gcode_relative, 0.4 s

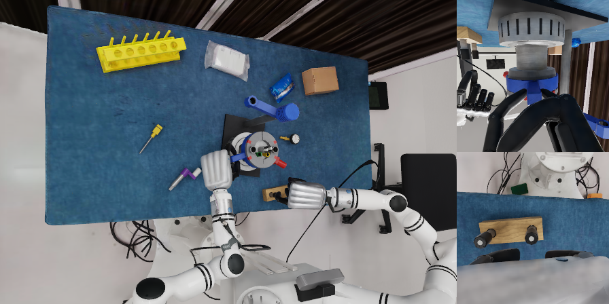R 275 -82 110, -10 -1 -100, -6 100 0, 29, tips -11 97 119, -29 120 145, -26 72 85, -38 80 64, -56 81 57. L 385 91 117, 32 -92 -22, 94 33 1, 17, tips 21 98 107, 47 120 135, 41 79 83, 54 82 67, 68 86 54. Camera 345 507 967, 6 -42 -91, -1 -91 42

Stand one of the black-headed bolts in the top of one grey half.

T1 G91 G1 X-0.8 Y-0.9 Z-2.4 A0.2 B1.2 C-0.8 S35.2
T2 G91 G1 X0.0 Y0.0 Z0.0 A0.0 B0.0 C0.0 S0.0
